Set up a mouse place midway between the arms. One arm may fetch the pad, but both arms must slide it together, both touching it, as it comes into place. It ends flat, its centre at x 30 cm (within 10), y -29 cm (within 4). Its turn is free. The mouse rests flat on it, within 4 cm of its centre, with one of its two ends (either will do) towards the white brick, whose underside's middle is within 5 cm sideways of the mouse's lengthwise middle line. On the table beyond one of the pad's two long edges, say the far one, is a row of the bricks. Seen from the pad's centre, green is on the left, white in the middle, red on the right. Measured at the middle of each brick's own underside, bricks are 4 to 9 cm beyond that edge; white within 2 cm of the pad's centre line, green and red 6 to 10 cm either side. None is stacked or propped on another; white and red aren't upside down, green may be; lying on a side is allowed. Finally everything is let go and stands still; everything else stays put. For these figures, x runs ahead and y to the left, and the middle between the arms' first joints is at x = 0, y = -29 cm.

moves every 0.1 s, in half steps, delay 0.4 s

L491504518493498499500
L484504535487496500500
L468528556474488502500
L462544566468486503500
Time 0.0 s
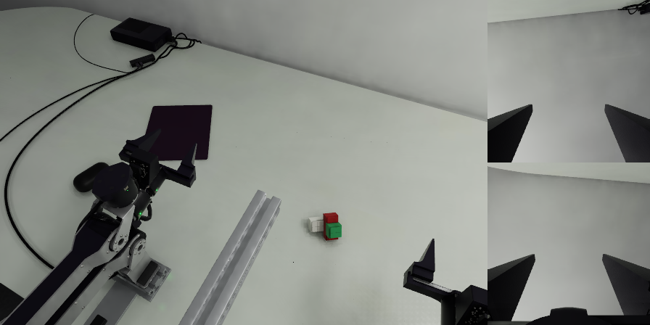C551 R596621304541504591409507540088 L466619369538496593408489537088

L457556575462484504500
L456556581459484503500
L454556591454486503500
L448562602450484503500
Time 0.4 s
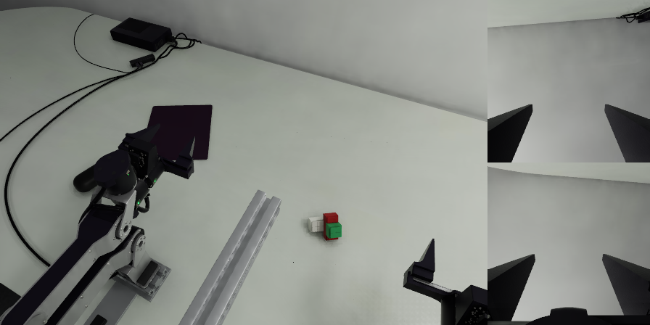C551 R596621304541504591409507540088 L463621375536504593407492537088

L441568615445482503500
L438572625441482503500
L436578631438482502500
L436578635438482502500
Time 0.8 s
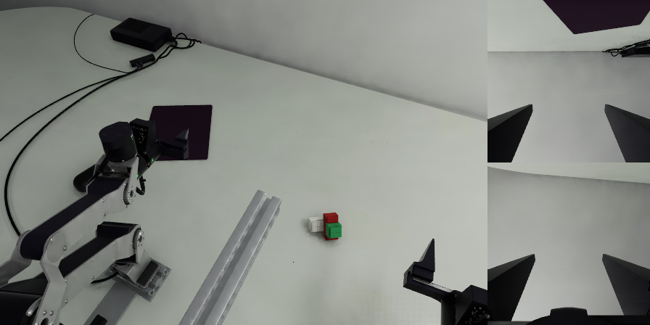C551 R596621304541504591409507540088 L456629389528527592405498530088

L438574630441484503500
L439570623446484505500
L447562612454486503500
L454558599459488503500
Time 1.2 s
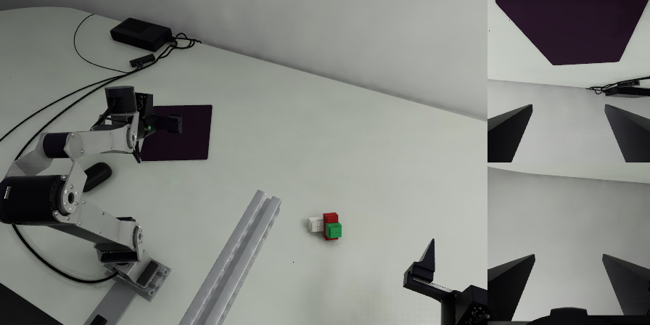C551 R596621304541504591409507540088 L447639409519556581402505520088

L457562589461488502500
L460566585462488501500
L472576559478492500500
L483582538492496502500
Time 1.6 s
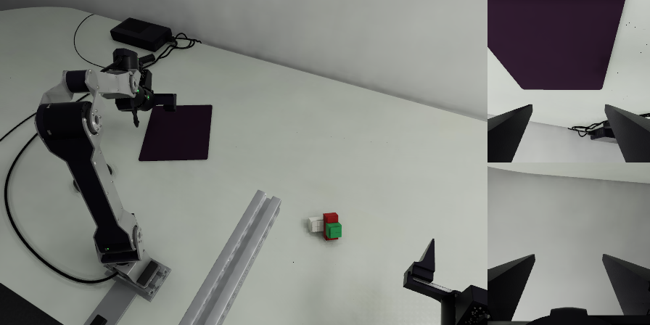C551 R596621304541504591409507540088 L437650429511581558401507509088

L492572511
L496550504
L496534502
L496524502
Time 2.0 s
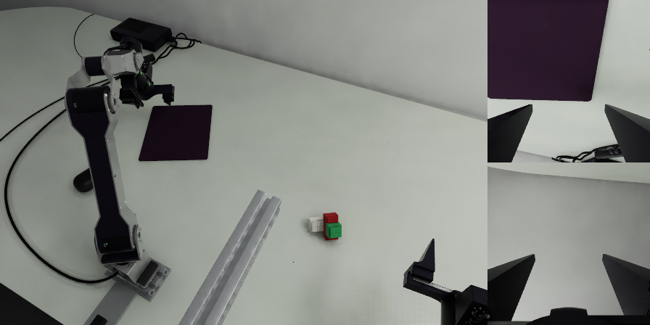C551 R596621304541504591409507540088 L432661442507590542400507502088

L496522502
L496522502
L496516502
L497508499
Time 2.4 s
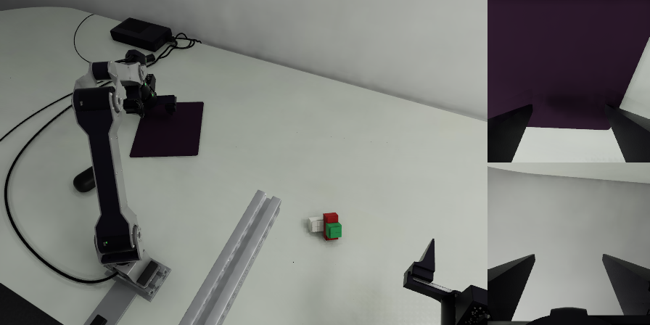C551 R596621304541504591409507540088 L431670443507591540400507502088

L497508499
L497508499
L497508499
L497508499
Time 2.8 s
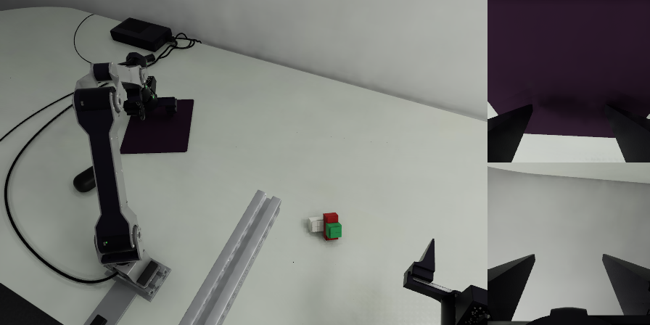C551 R596621304541504591409507540088 L431672443507591541400507502088

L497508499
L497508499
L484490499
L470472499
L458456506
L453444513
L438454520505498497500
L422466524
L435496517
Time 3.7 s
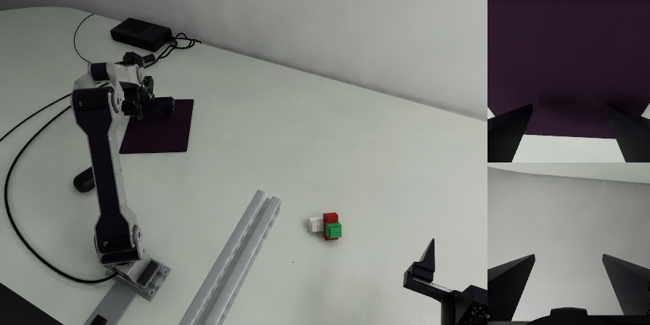C551 R596621304541504591409507540088 L428671442506592539400506501088

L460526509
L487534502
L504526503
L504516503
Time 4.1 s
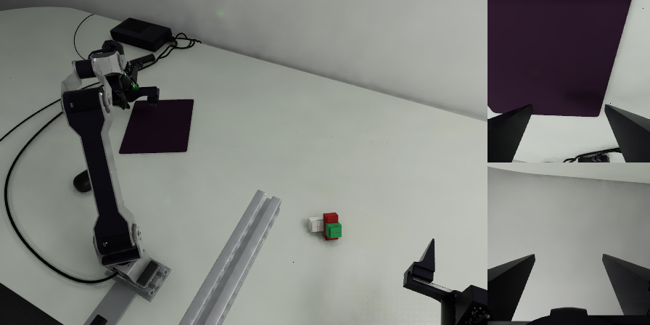C551 R596621304541504591409507540088 L417663445506591542400507500088

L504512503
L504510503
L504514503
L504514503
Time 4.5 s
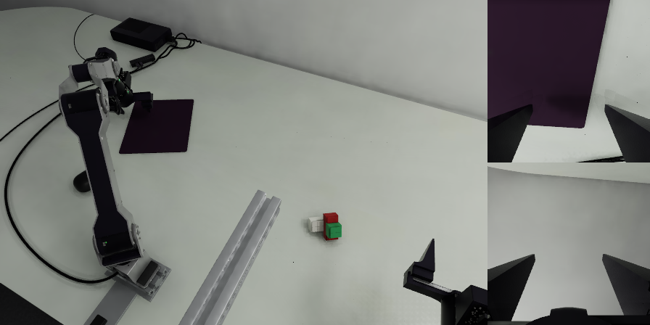C551 R596621304541504591409507540088 L412670445506591540400507498088

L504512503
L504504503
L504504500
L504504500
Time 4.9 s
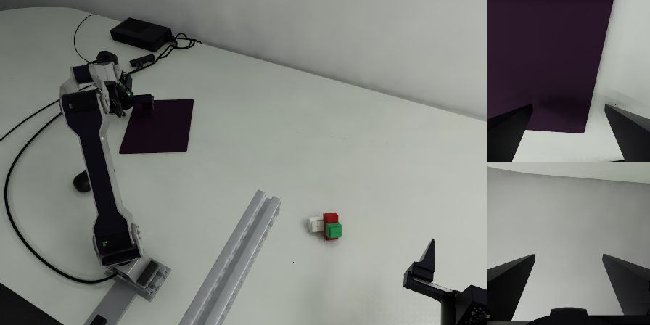C551 R596621304541504591409507540088 L412672445506591541400507498088

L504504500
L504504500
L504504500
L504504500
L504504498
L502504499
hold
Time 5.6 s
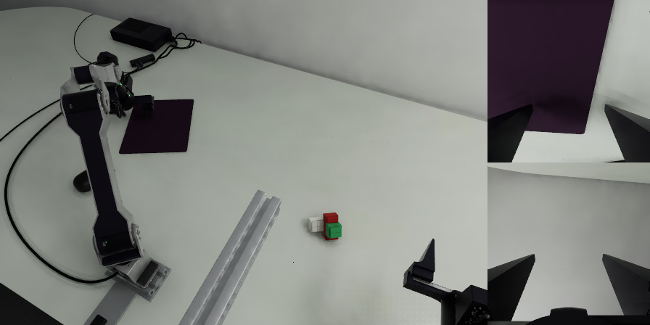C551 R596621304541504591409507540088 L412673446505591542400507498088

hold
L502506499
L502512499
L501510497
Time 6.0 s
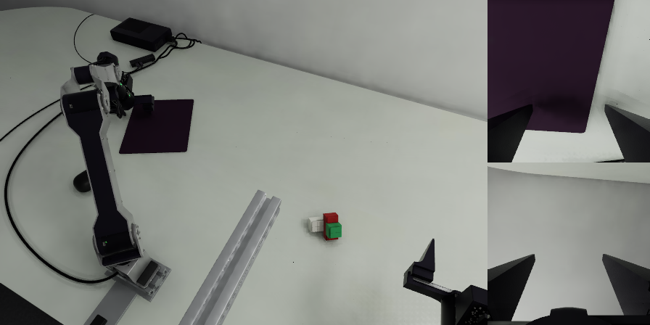C551 R596621304541504591409507540088 L412673446506590542400507499088

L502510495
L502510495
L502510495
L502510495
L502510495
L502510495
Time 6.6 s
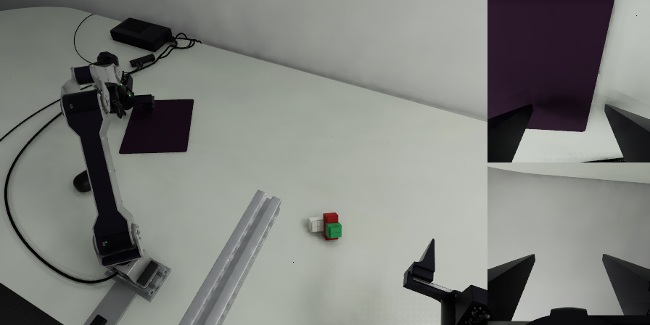C551 R596621304541504591409507540088 L412673447506590543400507499088

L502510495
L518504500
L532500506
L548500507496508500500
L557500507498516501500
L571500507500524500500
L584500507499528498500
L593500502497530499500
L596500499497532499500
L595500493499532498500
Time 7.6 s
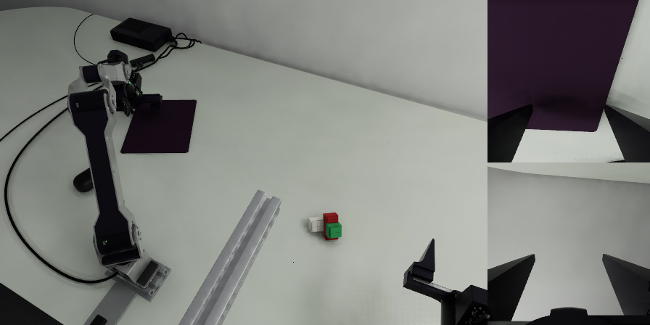C551 R596621304541504591409507540088 L420673448508590542400506505088

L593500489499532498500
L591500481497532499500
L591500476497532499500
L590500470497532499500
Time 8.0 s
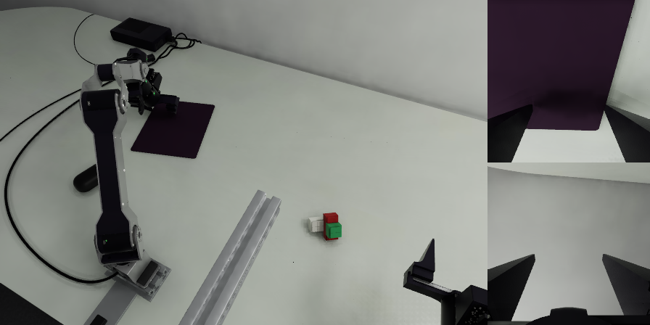C551 R596621304541504591409507540088 L435673449516591539403506525088

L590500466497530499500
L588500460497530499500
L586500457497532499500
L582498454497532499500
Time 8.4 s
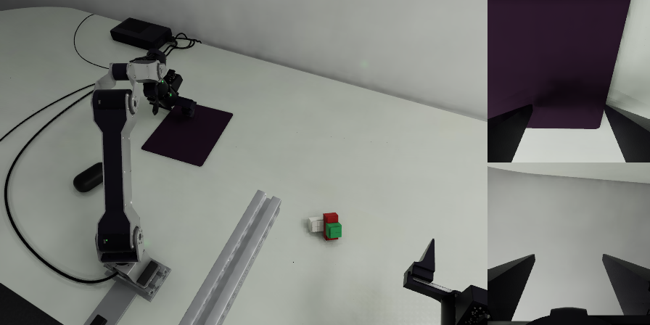C551 R596621304541504591409507540088 L451673447524590536411506545088

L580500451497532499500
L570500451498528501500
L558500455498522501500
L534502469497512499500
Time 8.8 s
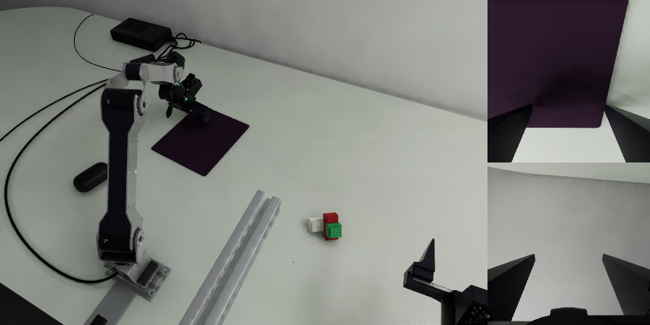C551 R596621304541504591409507540088 L466673441530590530422506563088

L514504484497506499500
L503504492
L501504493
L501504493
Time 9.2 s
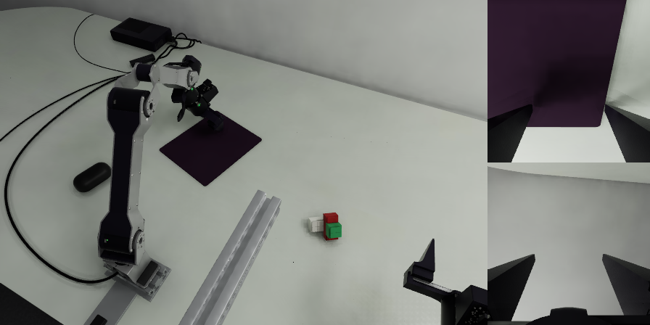C551 R596621304541504591409507540088 L478673434535590525434505575088

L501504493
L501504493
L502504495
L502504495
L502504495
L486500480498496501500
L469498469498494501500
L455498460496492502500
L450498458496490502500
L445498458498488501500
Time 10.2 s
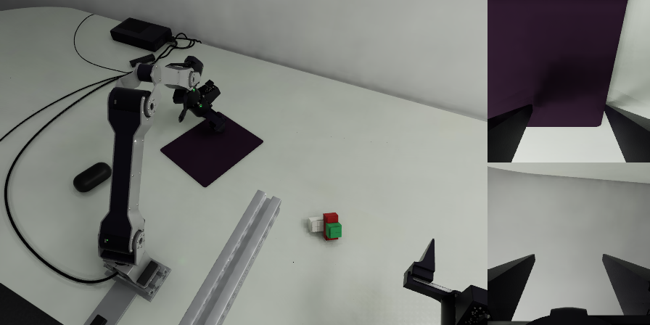C551 R596621304541504591409507540088 L479673433535590524435505576088

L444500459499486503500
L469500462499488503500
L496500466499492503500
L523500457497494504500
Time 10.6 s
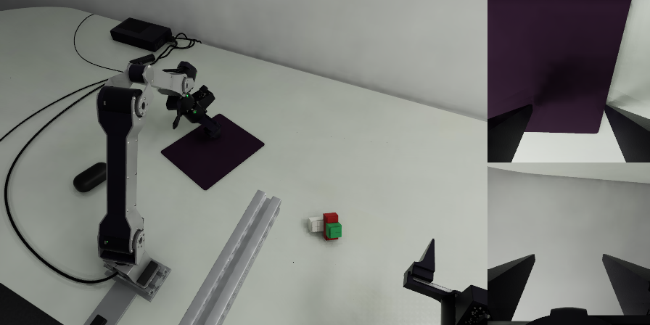C551 R596621304541504591409507540088 L475673426536590524434507575088

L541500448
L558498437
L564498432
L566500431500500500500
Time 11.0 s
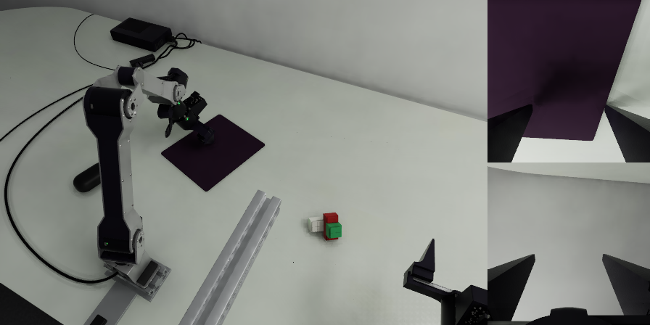C551 R596621304541504591409507540088 L471673420534590527429506570088

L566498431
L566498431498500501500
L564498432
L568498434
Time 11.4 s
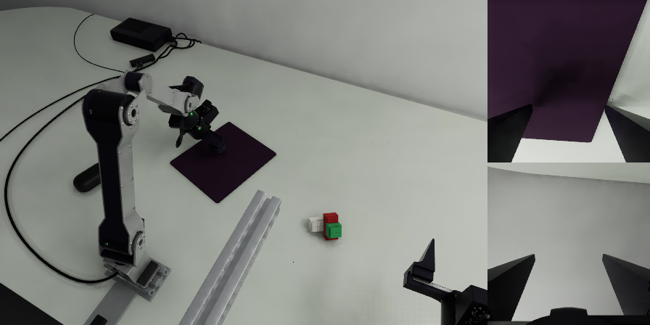C551 R596621304541504591409507540088 L480673410533591527427506568088

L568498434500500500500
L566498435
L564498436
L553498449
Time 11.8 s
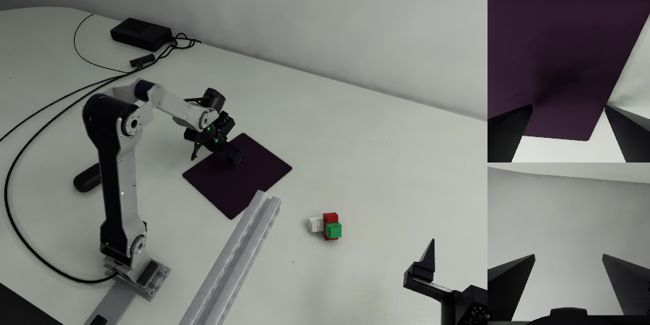C551 R596621304541504591409507540088 L492673398532591527426506567088

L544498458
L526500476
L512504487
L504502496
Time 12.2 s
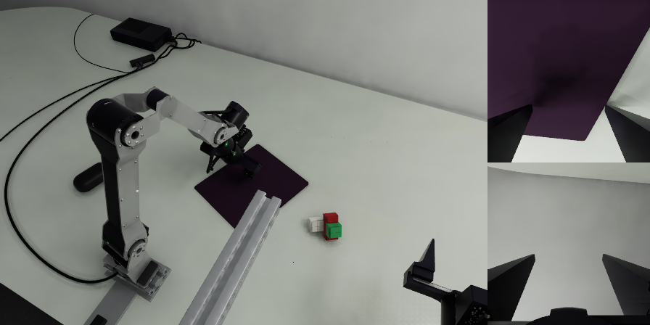C551 R596621304541504591409507540088 L504673387532591528425506566088

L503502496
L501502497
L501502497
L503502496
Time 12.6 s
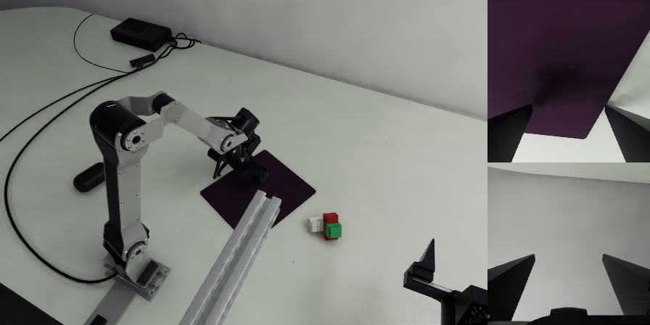C551 R596621304541504591409507540088 L508673384533590528426506567088

L503502496
hold
L501502497
R471526519480490505472 L501502497
R445552537460480509472 L503502496
R424568549447472511484 L503502496
R424570549444472513500 L501502497
R422570550442472514500
R424568549444472513500 L503502496
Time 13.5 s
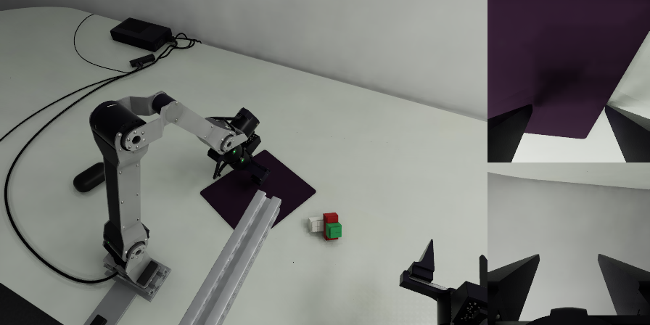C551 R593624306537512592407508537069 L508673384533590528426506567088

R422572550443472511500 L501502497
R419574552442472514500
R431568546450476512500 L503502496
R446558539460480509500 L503502496
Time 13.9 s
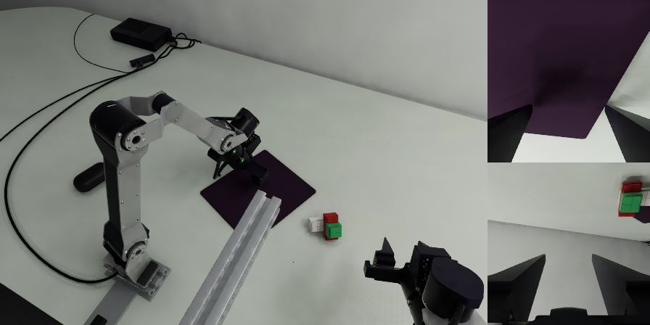C551 R578638315517548586401509515060 L508673384533590528426506567088

R470534520478488505500 L501502497
R488512508492496502500 L501502497
R496500502 L503502496
R496500500 L503502496
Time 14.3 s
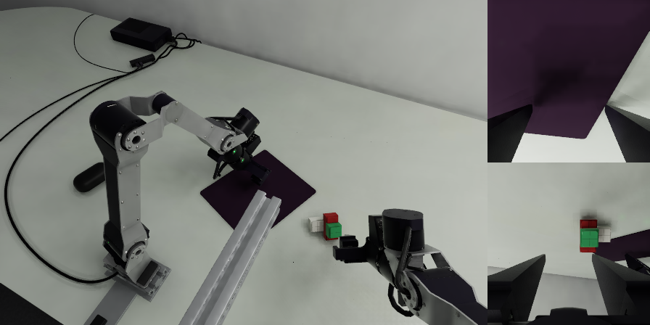C551 R564651324498576565400502495060 L508673384533590528426506567088

R496500500 L501502497
L501502497
L501502497
L503502496
L503502496
L501502497
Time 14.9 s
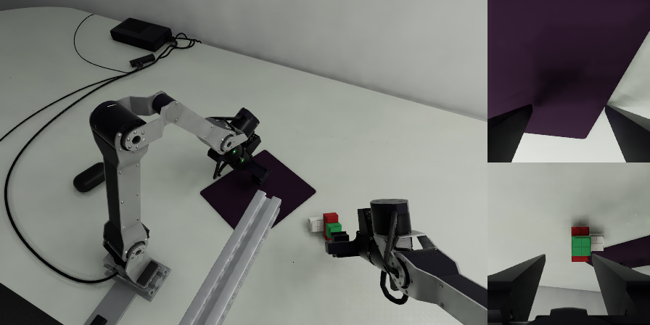C551 R562654326496580560400500492060 L508673384533590528426506567088

R481524521500498500500
R464550540499496498500 L503502496
R472556543 L503502496
R490546534 L501502497
R500524522502502499460 L501502497
R503508510502502499460 L503502496
R503500505502502499474 L503502496
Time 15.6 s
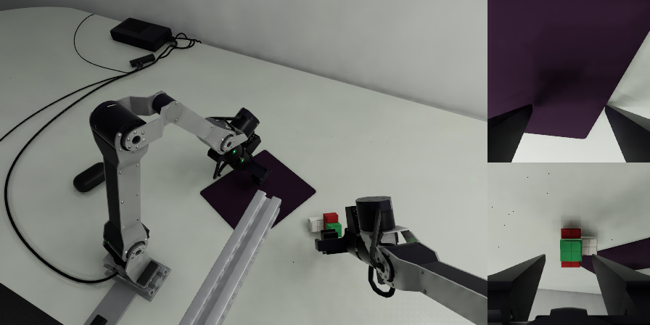C551 R557660330493581559401500489060 L508673384533590528426506567088

R503498505504502498489 L501502497
R504498504502502499489
R504498503502502499489 L503502496
L503502496
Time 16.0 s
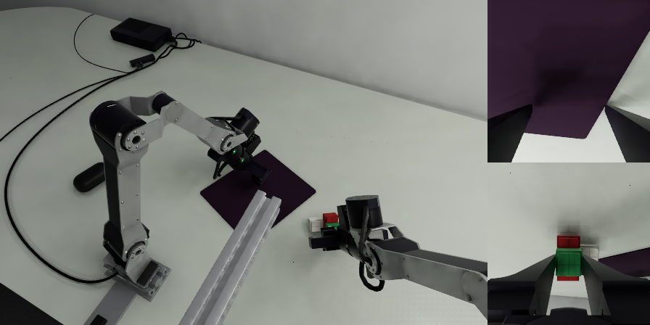C551 R556664333493581558401500488031 L508673384533590528426506567088

L501502497
R503492492 L501502497
R504484485 L503502496
R504462485 L503502496
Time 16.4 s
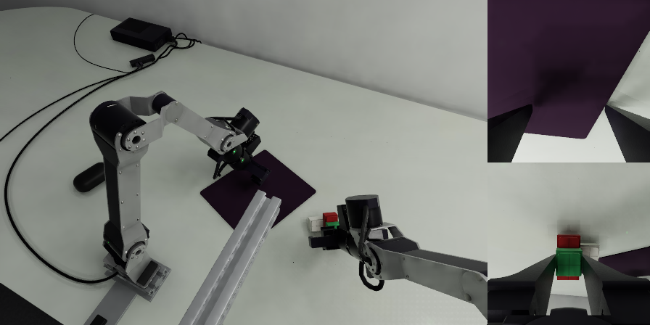C551 R556664334494581559401501489031 L508673384533590528426506567088

R502446486
R499460494
R497478504 L501502497
R499496498 L501502497
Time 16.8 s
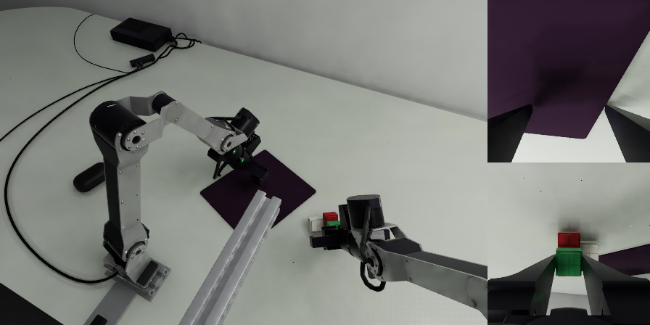C551 R556662333494581559401501489031 L508673384533590528426506567088

L503502496
L503502496
L501502497
hold
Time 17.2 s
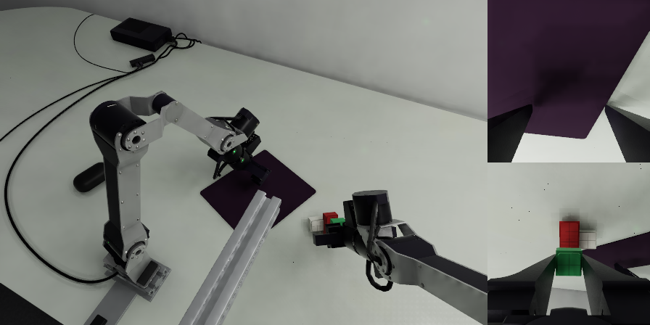C551 R557656332494580560401501489031 L508673384533590528426506567088

L503502496
L501502497
R513486504490508503490 L503502496
R526472507479516506490 L503502496
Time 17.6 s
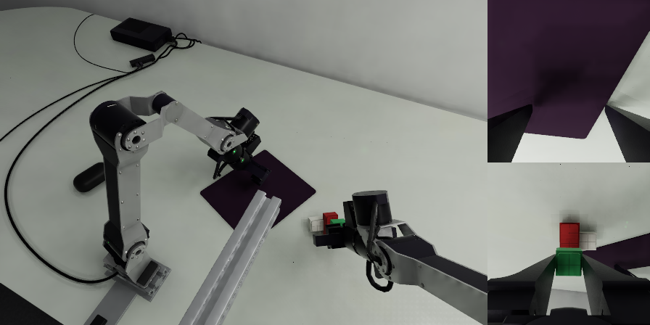C551 R557656331494580559401501489031 L508673384533590528426506567088

R555466524467528510490 L501502497
R571470534457536513490 L503502496
R586488537448544513490 L503502496
R588496541447544515490 L501502497
R582530537443546515490 L503502496
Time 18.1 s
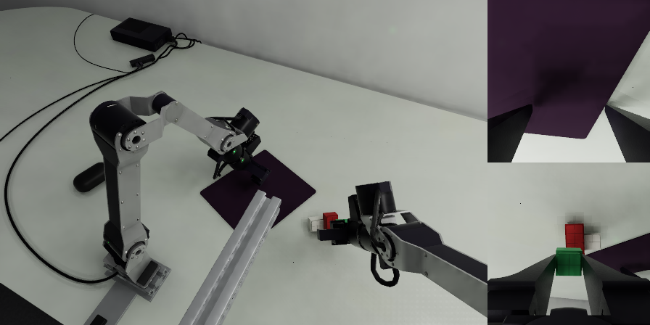C551 R560654331497587549400498497031 L508673384533590528426506567088

R572556536441550516490 L503502496
R547580526451540514490
R531590518461532511490 L503502496
R512570510479516506490
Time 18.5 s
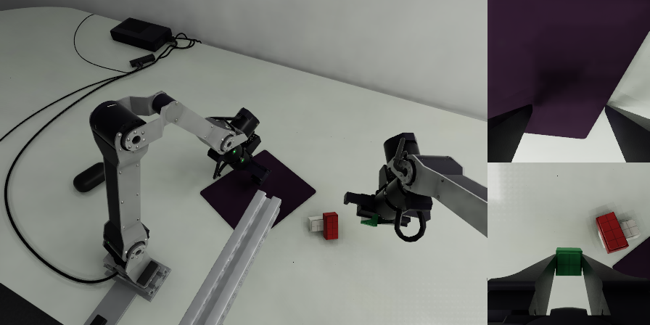C551 R576653335499599515404494528031 L508673384533590528426506567088

R506548508493506504490
R503520505501502502523 L501502497
R504506507503502501523 L503502496
R503502505503502501516 L503502496
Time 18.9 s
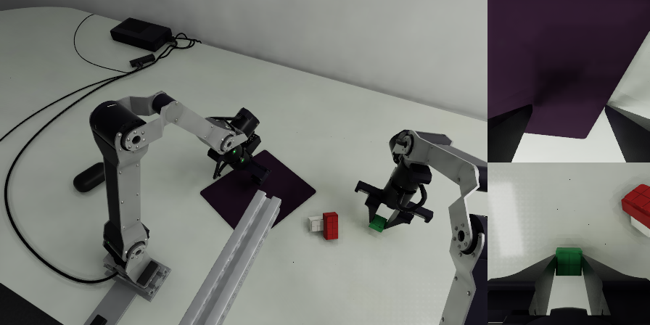C551 R585668338491598483415501552031 L508673384533590528426506567088

R503500505 L501502497
R503500505 L501502497
R502500504 L503502496
L503502496
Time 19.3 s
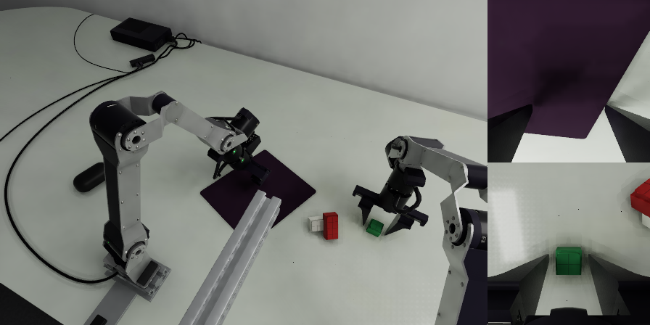C551 R585672338490598481415502553052 L508673384533590528426506567088

L501502497
hold
L503502496
L503502496
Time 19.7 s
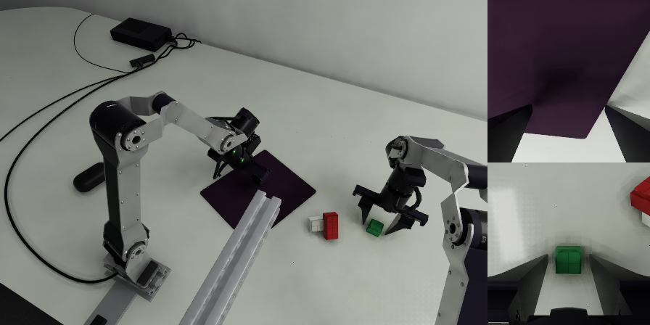C551 R585672338490598482415501553053 L508673384533590528426506567088

R502460504504498500506 L503502496
R502422504506494499506 L503502496
R498392505530474494500 L501502497
R494386510554454486500 L501502497
R459412494561448483500 L503502496
R421446481558448482500 L503502496
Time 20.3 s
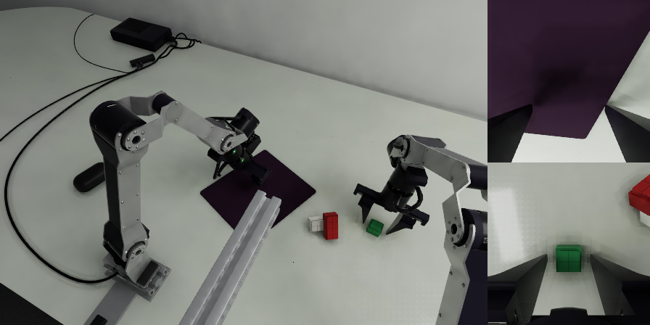C551 R585669338490598482415501553057 L508673384533590528426506567088

R404486470550448484500
R408510468548450485500 L503502496
R444534472534464487500 L501502497
R474550475521478492500 L501502497
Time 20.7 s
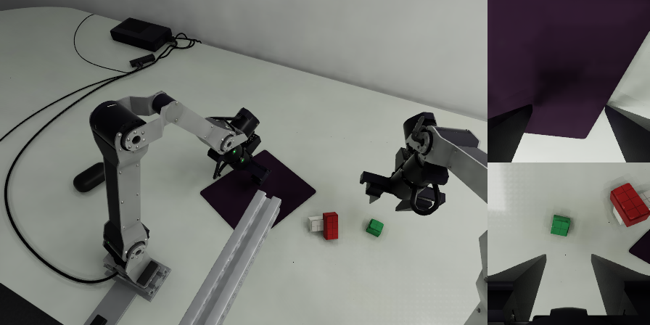C551 R581648342498598519404493525058 L508673384533590528426506567088

R497536486508490494500 L503502496
R500520487 L501502497
R501502497
L501502497
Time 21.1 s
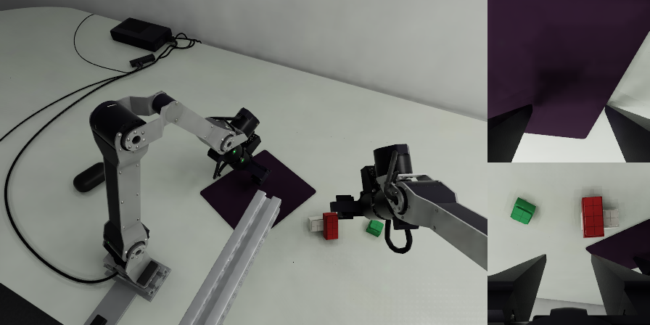C551 R566650340496588547400498495058 L508673384533590528426506567088

L501502497
L503502496
L503502496
L501502497
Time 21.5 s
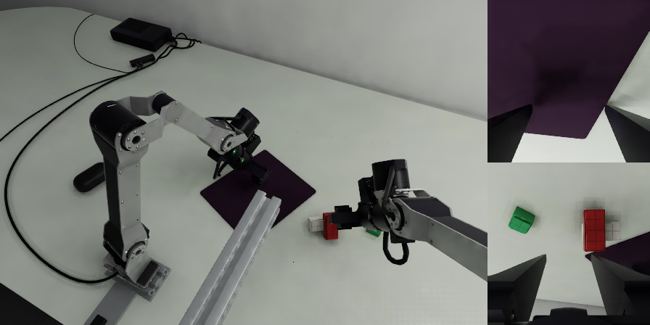C551 R566654338496588548400500493058 L508673384533590528426506567088

hold
R476484492507500501500 L501502497
R454470485514500502500 L503502496
R447502484518500504500 L503502496
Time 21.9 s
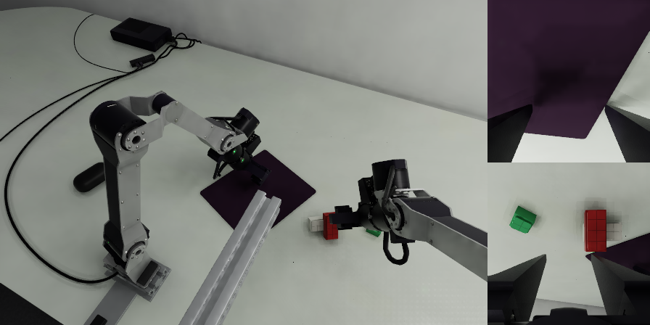C551 R566654338497588548400501492058 L508673384533590528426506567088

R457544486517500503500 L503502496
R477572494507500501500 L501502497
R489576505500500500500 L501502497
R499558516 L503502496
R499542516 L503502496
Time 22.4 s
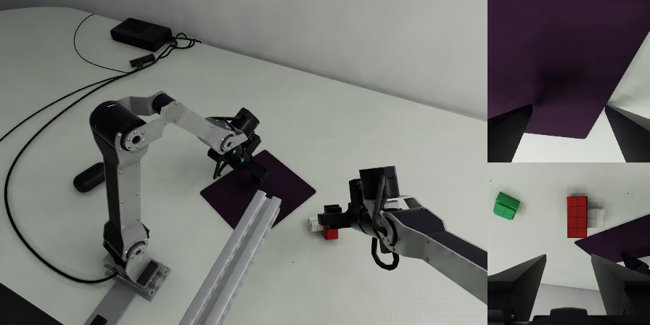C551 R558650338496580559400500492058 L508673384533590528426506567088

R500522509498502501461 L503502496
R501510502498502501461 L501502497
R501502502501502502475 L501502497
R501502502501502502489 L503502496
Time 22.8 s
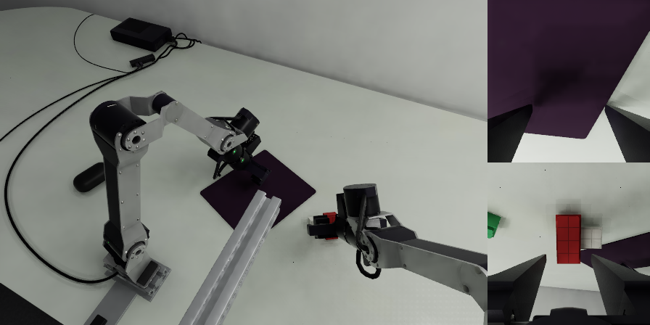C551 R556661339495579561400501491058 L508673384533590528426506567088

R501502502501502502489 L501502497
R502502499498502501489 L501502497
L503502496
R502504499 L503502496
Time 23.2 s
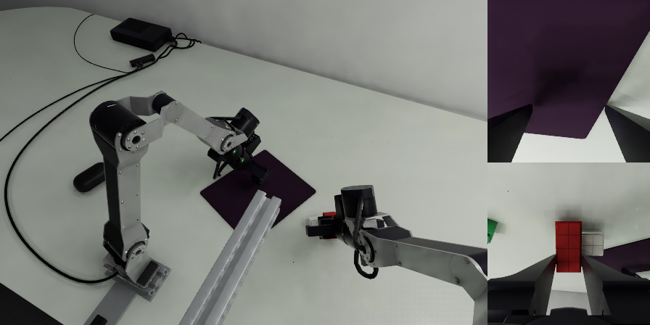C551 R555663340495579561400501491032 L508673384533590528426506567088

R500504504479500497490
R499502512458500497490 L501502497
R498500523437500496490 L501502497
R497500530428502496490 L503502496
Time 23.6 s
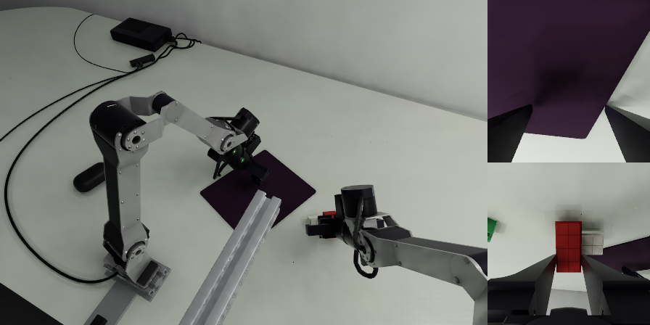C551 R555663340495579561400501492032 L508673384533590528426506567088

R497488521453500497490 L503502496
R499478512484500499490
R498456501 L501502497
R499436498 L501502497
